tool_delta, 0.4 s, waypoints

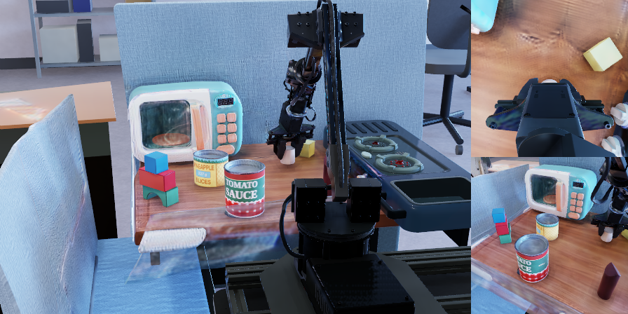R 102 407 1146, -14 94 33, 92 0 40, 28. Camera 442, 0 35 94, 100 1 0

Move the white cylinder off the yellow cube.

R501498501501499500489
